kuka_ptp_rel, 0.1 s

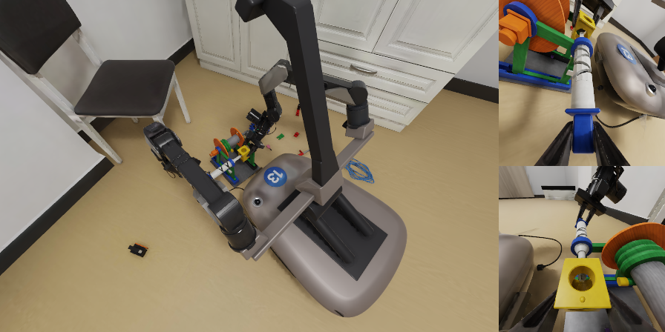R joints 31 149 -60 -52 28 -56, 277 -4 194, 6 76 -65, 100 -7 1, 44. L joints -2 152 -104 44 -29 91, 293 235 184, -47 -48 -74, -86 6 51, 22. Camera -182 429 1061, 38 -38 -85, -71 -71 0

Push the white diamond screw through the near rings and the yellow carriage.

R: GRIP(0.0)
L: PTP_REL {A1 -0.40, A2 -0.04, A3 0.14, A4 -0.33, A5 -0.01, A6 -0.47}
L: GRIP(17.7)
